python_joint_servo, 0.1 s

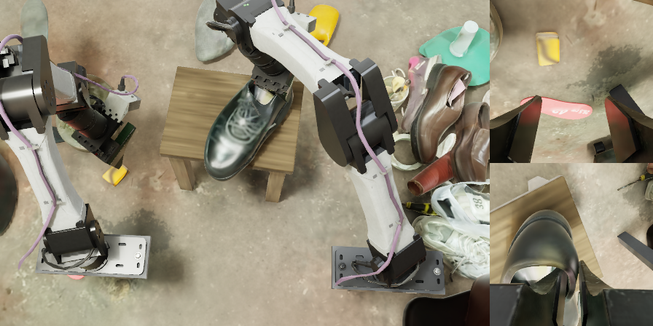R joints 38 132 111 -79 24 65, 333 -70 350, 13 -41 -90, -45 -84 32, 13. L joints 14 127 50 -17 16 49, 247 320 162, -1 -28 -96, -57 -79 23, 71. Camera -115 -15 1292, 30 2 -95, 5 -100 0
right.servo_j([0.658, 2.295, 1.945, -1.382, 0.410, 1.133])
right.gripper.move(0.013)
left.servo_j([0.238, 2.213, 0.869, -0.305, 0.272, 0.854])
left.gripper.move(0.071)

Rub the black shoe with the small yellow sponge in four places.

right.servo_j([0.653, 2.348, 1.910, -1.417, 0.439, 1.108])
right.gripper.move(0.000)
left.servo_j([0.214, 2.366, 0.842, -0.104, 0.116, 0.853])
